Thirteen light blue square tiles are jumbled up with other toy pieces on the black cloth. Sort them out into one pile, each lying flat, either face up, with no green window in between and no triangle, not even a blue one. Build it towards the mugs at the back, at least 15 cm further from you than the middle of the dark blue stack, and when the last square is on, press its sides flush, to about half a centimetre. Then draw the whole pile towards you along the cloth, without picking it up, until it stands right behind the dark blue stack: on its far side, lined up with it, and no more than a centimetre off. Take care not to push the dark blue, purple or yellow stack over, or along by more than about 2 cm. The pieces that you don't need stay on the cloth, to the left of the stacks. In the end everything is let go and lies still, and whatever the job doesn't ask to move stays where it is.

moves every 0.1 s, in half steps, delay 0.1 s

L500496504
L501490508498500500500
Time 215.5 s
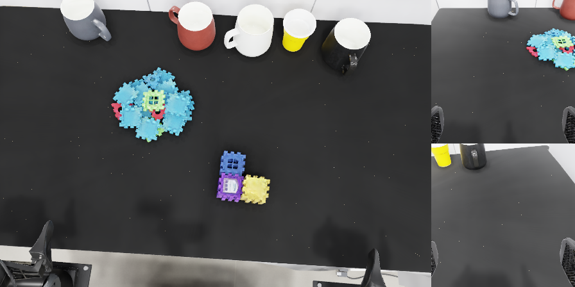C574 R575651248520544588597502477100 L415657266505551586600500494100

L500480520492500501500
L501470530490500501500
L502460546488500501500
L503454558486502499500
L511456577484506499500
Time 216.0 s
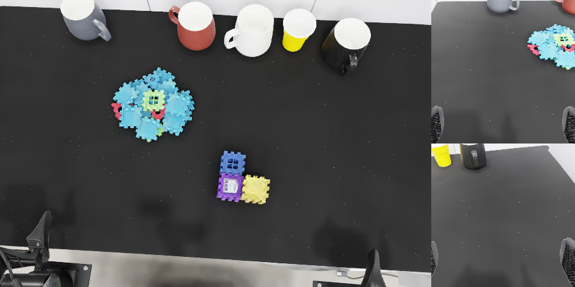C574 R575651248520544588597502477100 L415653272505560580600501493100

L518458589482508500500
L531468606480512502500
L542476615478516502500
L561494621478520502500
L573506624478524502500
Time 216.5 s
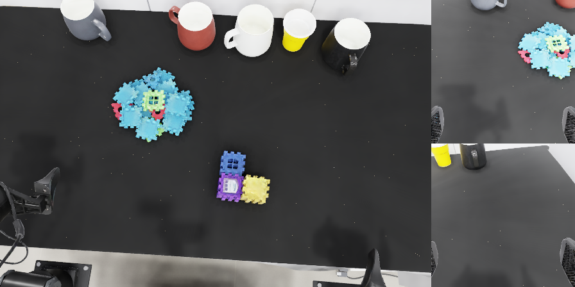C574 R575651248520544588597502477100 L421649292511573568599501484100

L595524618478528502500
L606534613480528504500
L615546596482528504500
L616554584484526505500
L606554565488522505500
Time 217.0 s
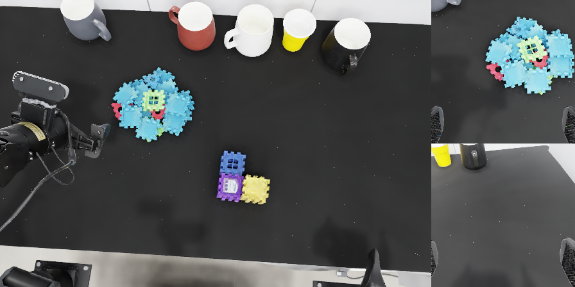C574 R575651248520544588597502477100 L442659314520585550593500463100

L597550552490518505500
L573536536494512503500
L554526523496508502500
L529510513
L515500509
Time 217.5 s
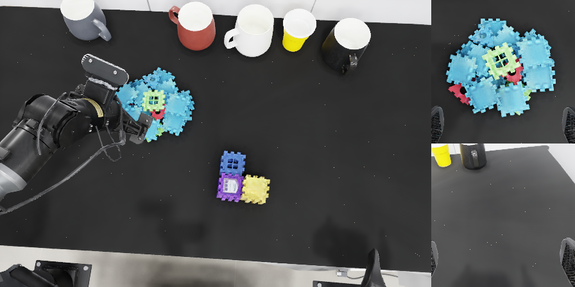C574 R575651248520544588597502477100 L456668320521588542589501454100

L507496507
L505494508
L505494506
L505496506
L502498504
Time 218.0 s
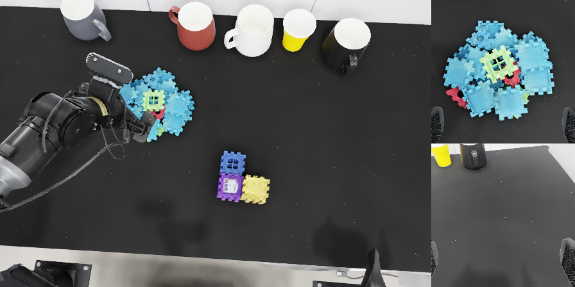C574 R575651248520544588597502477100 L457667321521588543589501454100

hold
hold
hold
L494514503500490496469
L489530507499480492469
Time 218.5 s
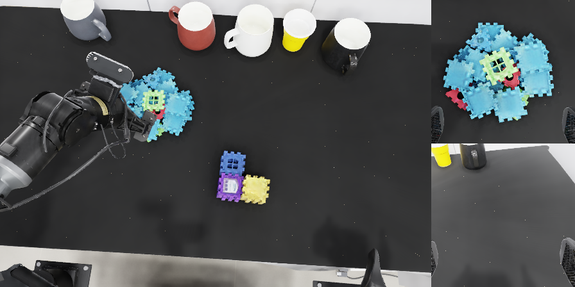C574 R575651248520544588597502477100 L457668322522587544590500456080

L479560514499462486481
L469584517496448482500
L465586517496446482500
L467578517496448482500
L475556512499462486500
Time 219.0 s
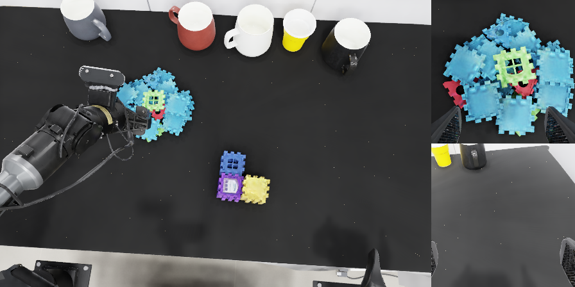C574 R575651248520544588597502477100 L453681324517586549598490484069

L479542510499472490500
L484526503500484496500
L488516501498492498500
L490510497
L492508495
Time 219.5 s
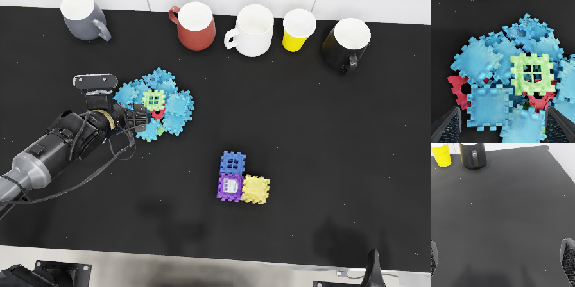C574 R575651248520544588597502477100 L452685326514585551599486496069

L492508495
L492508495
L494506497
L498504496
hold
hold
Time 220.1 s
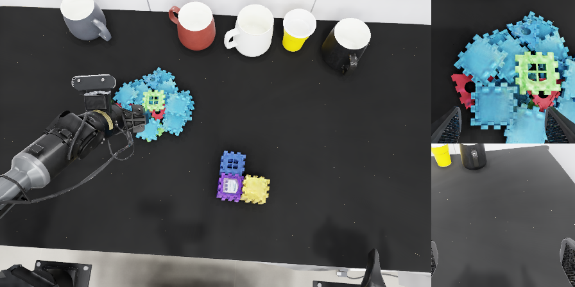C574 R575651248520544588597502477100 L451686326514585550599486496069

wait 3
L497518506
L493536515
L494548519
L496552518
L499542514
L503534512
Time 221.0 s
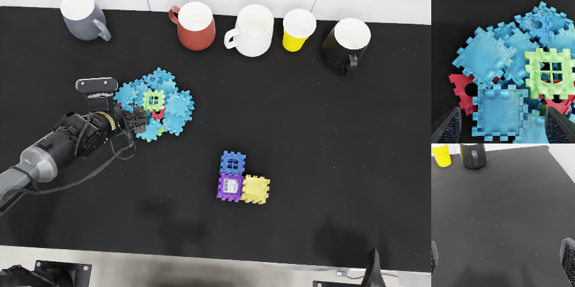C574 R575651248520544588597502477100 L450695328514586549599486496069

L503520508
L500508504
L500502502
hold
hold
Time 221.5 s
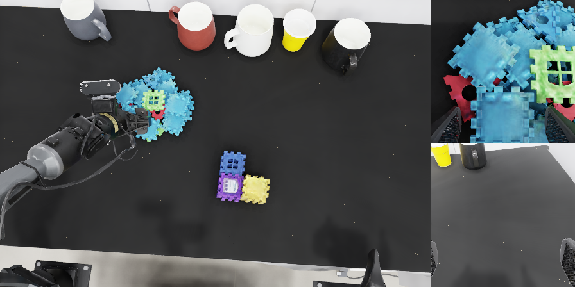C574 R575651248520544588597502477100 L450697328514586550599486496069

L500500502500500500467
L500500502500500500467
L500500502500500500480
L500500502500498500488
L500500502500500500488
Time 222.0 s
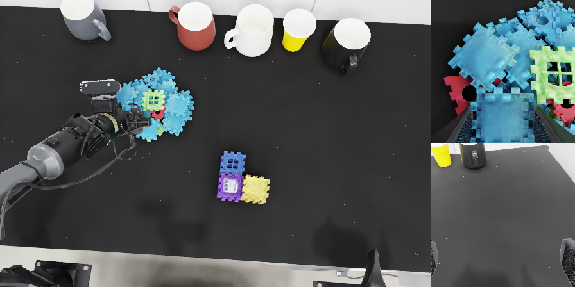C574 R575651248520544588597502477100 L450697329514586550599486497049

L500500502500500500488
hold
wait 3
L500476500
L500450500
L537436505498514504490
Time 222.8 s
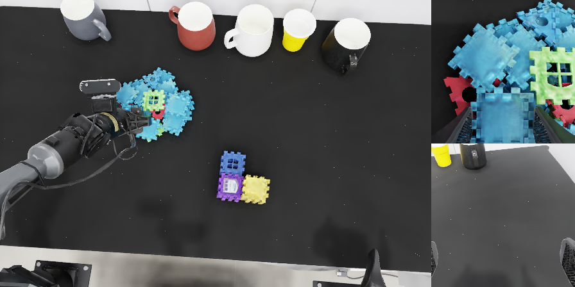C574 R575651248520544588597502477100 L450696329514586549599487496049

L575428509499528506490
L625450511499550510490
L658476512495564514490
L672496511494570519490
L676500511494572521490
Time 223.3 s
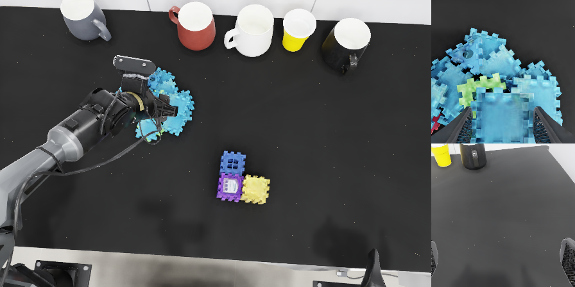C574 R575651248520544588597502477100 L474687334522588543593494465049

L669504509494570521490
L665506508496570518490
L637522502495558516490
L612536498495550512490
L576536495495534508490
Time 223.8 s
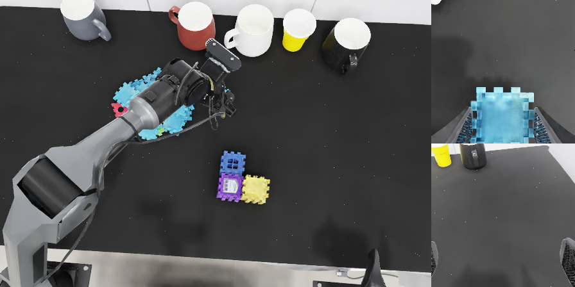C574 R575651248520544588597502477100 L505692338527591530569503428049

L552530493495524507490
L529512491496512502490
L515498491498506500490
L509490489
L507488491
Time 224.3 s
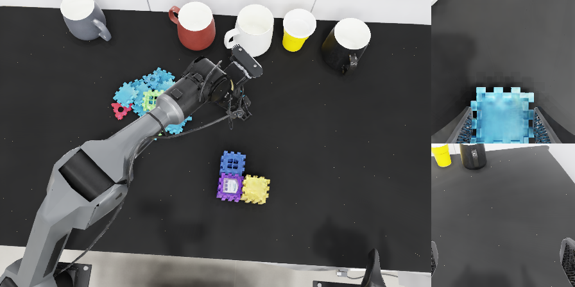C574 R575651248520544588597502477100 L511697338527593525562503421049

L507488491
L507488491
L507490491
L505490493
L502492498
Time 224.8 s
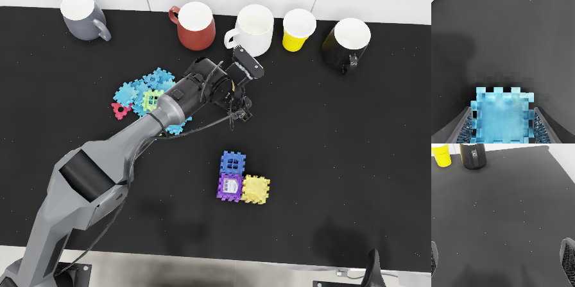C574 R575651248520544588597502477100 L511697337527593524561503421049

L500492500
L500494502
L500496502
hold
hold
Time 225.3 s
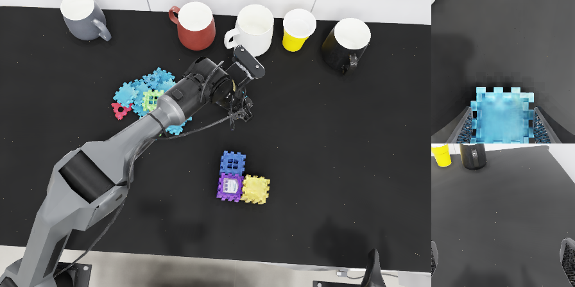C574 R575651248520544588597502477100 L512696337528593524561502421049

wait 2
L500506500
L500510500
L500514500
L500520500
L500522500
L500522500
L500522500
L500524500
L500526500
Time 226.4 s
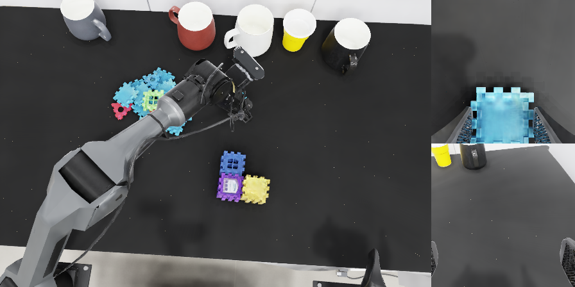C574 R575651248520544588597502477100 L512698337528593525561503421049

L500528500
L498528500
L498530498
L498532498
L498532498
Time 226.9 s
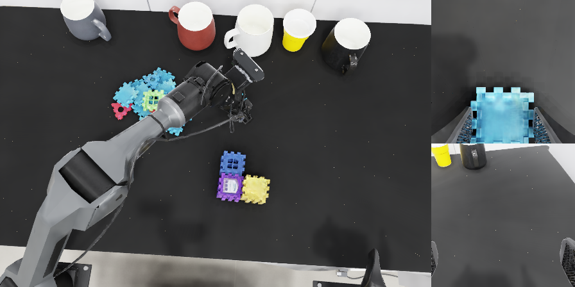C574 R575651248520544588597502477100 L512700337528593525561503421049

L498532500
L498534498
L500500500500500500490
L500500500
hold
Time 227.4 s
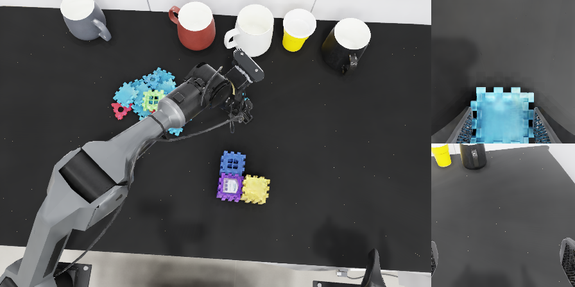C574 R575651248520544588597502477100 L512699338529592526561503421049

hold
L500506500500500500518
L500506500500500500518
L500506500500500500513
L500506500
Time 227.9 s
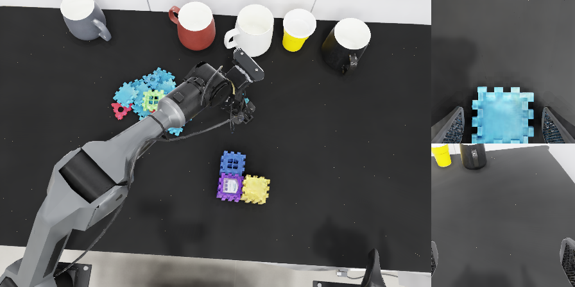C574 R575651248520544588597502477100 L512699338529592526561503421065

L500506500
L500504500
L500504500
L500508498
L500510500
L500508500
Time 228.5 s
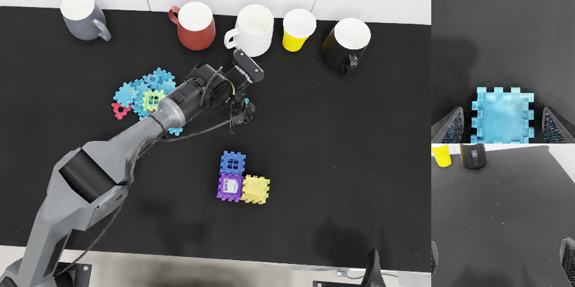C574 R575651248520544588597502477100 L512700338530592526561503421065

L500504500
L498504498
L498506498
L498504498
L498504498
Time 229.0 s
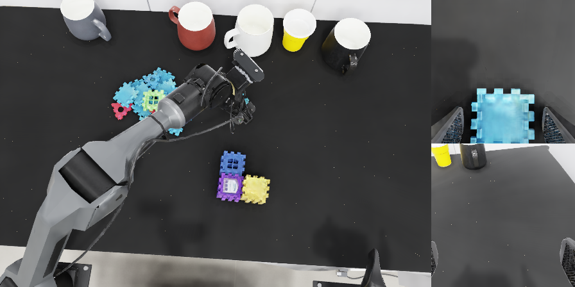C574 R575651248520544588597502477100 L513700338530592527561503421065

L498504498
L498504498
L498504498
L498504498
L498504498
L498504498
L498504498
L498504498
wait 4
L496478498
L496452498
L453430492504478496500
L415410491509458489500
L377412495519436482500
L356426501524426480500
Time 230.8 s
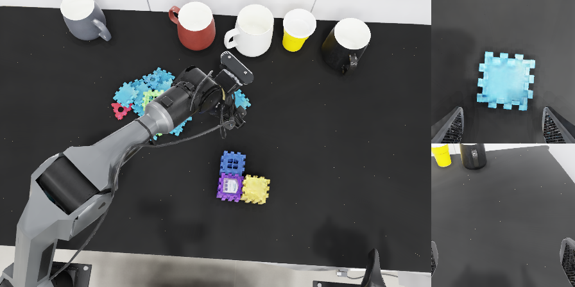C574 R575651248520544588597502477100 L500693332525592529573502432065

L366442504524430480500
L384450506524438480500
L421454511521456482500
L447458513517468484500
L477462516513482489500
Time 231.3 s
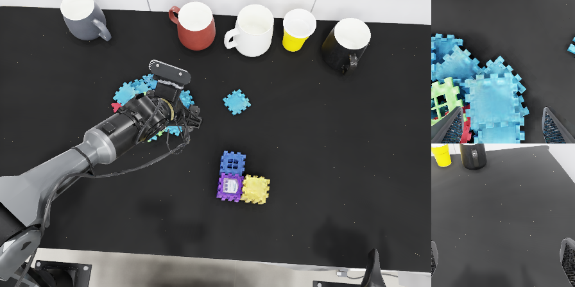C574 R575651248520544588597502477100 L476688330515588546594502465065

L493466517511490491500
L504470518511496493500
L505470516509498493500
L505470516509498493500
L505470516509498493500
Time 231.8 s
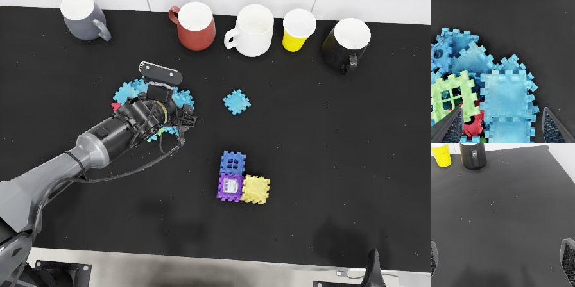C574 R575651248520544588597502477100 L475687330514587548595501469065

L507474515507500493500
L505482512506500495500
L505488508
L502494504
L502496502
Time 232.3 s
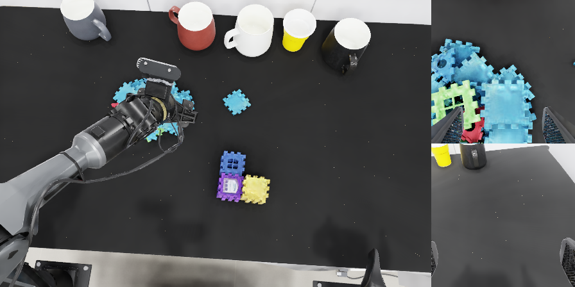C574 R575651248520544588597502477100 L476684332516585550595500470065

hold
hold
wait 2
L505514512502500502500
L510528525502500504500
L513542529
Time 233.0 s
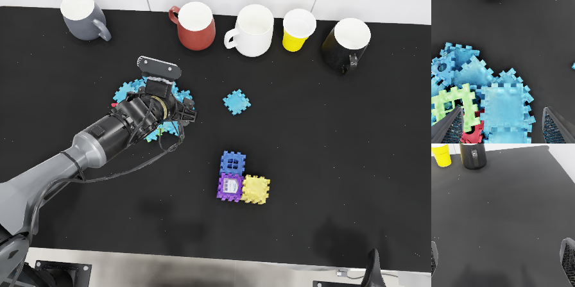C574 R575651248520544588597502477100 L476685333516584552595501469065

L510554527501498506500
L505552516
L503546508
L500530502
L498522498
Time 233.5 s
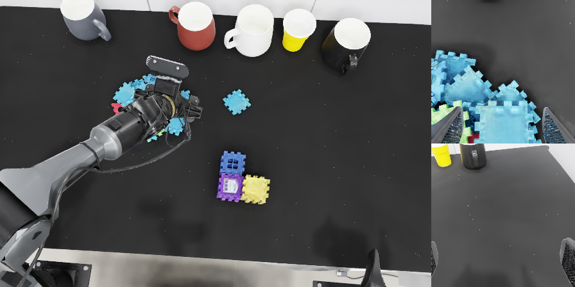C574 R575651248520544588597502477100 L478691337515583553595503470065

L495520494
L495520494
L495520494
L495520494
L495516494
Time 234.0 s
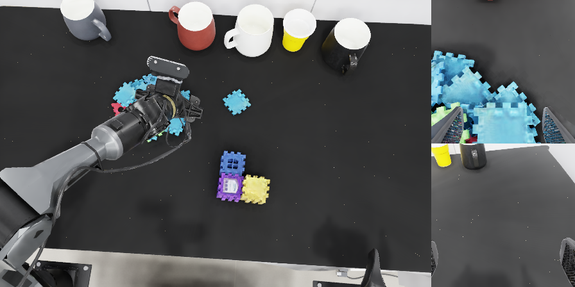C574 R575651248520544588597502477100 L478693337514584553595503470065

L498510496
hold
hold
hold
hold
L500500500500500500476
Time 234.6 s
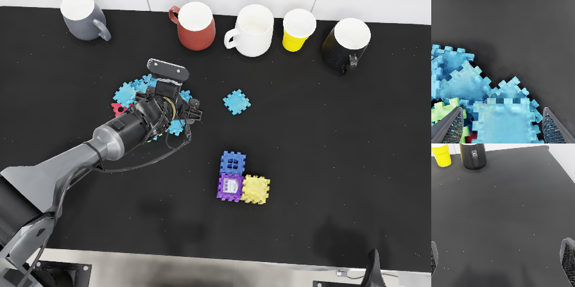C574 R575651248520544588597502477100 L478694337514584552595503470065

L500500500500500500476
L500500500500500500486
L500500500500500500493
L500500500500500500493
L500500500500500500493
L504480500500504500490
L508460499500506500490
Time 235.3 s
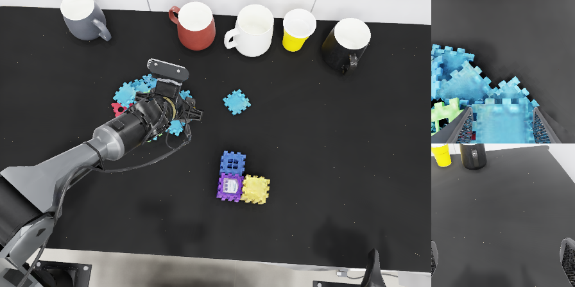C574 R575651248520544588597502477100 L478694337514584552595503470049

L538456501498528500490
L566456502498548498490
L587474502498566498490
L590498500496572500490
L580516499496564502490
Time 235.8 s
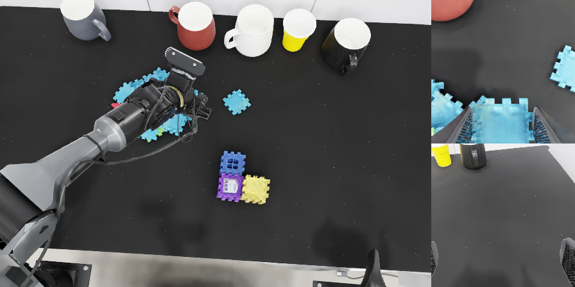C574 R575651248520544588597502477100 L490689338529585544581503442049

L570522498496556500490
L550516498498540498490
L538508499498528498490
L522500498500516498490
L512494499500508498490
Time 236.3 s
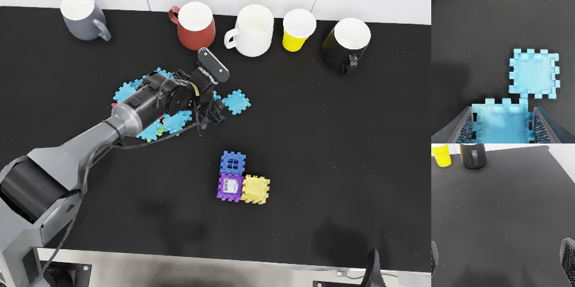C574 R575651248520544588597502477100 L499694337539586533562502422049

L506492499
L506492499
L506492499
L506492499
L504492500
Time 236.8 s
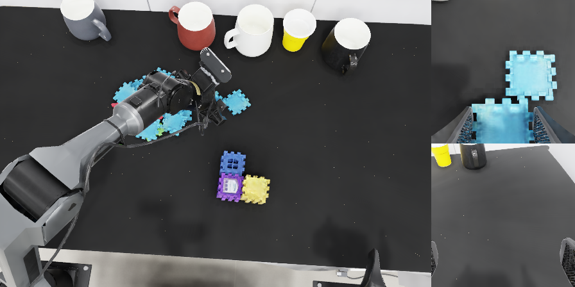C574 R575651248520544588597502477100 L500694337540586532561502421049

L502494500
hold
hold
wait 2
L524502504
L549504506
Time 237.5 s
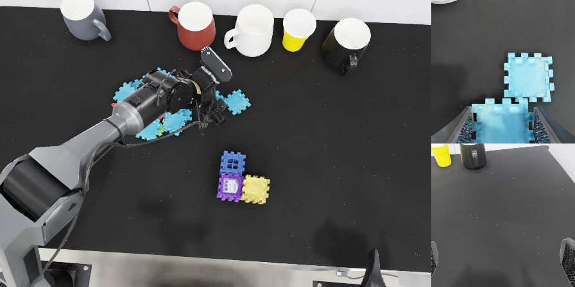C574 R575651248520544588597502477100 L501693338541586532561501421048

L571508508
L583514503
L562520501
L538524499
L516524499
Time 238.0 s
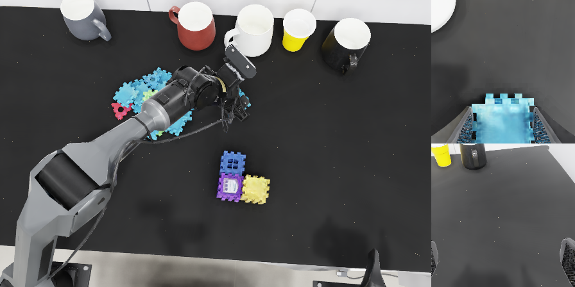C574 R575651248520544588597502477100 L513695339541585532561501421048

L506522497
L504514498
L506508497
L506508497500500500518
L504508498500500500518
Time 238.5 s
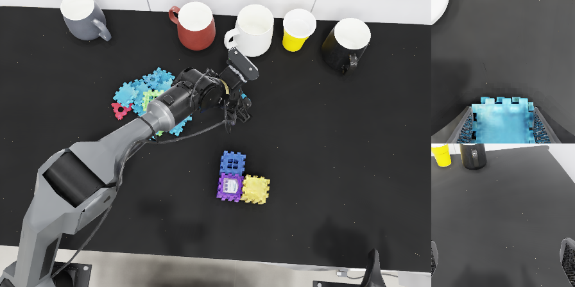C574 R575651248520544588597502477100 L514697339540586531561500421053

L504506498502500502513
L504504498
L504504498
L502504498
L500504498
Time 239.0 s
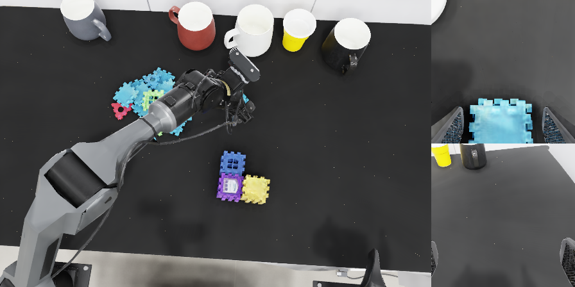C574 R575651248520544588597502477100 L514698339540586532561501421065

L494480499
L488454499498500498500
L438446499497496492500
L388440504499492488500
L346456509500488482500
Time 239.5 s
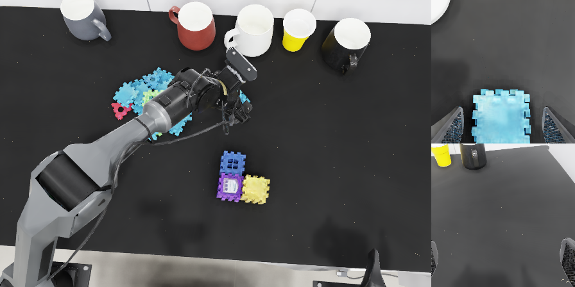C574 R575651248520544588597502477100 L507693338541586531562499422065

L328472513500486478500
L326480511502486478500
L328482509502486478500
L334480507502486478500
L336480506502486478500
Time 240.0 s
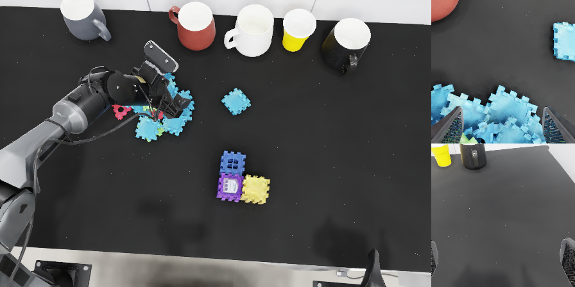C574 R575651248520544588597502477100 L471690340548580535570489429065

L360482504502490480500
L382484500502494482500
L419486495501498486500
L445486493501500488500
L475486494501502492500
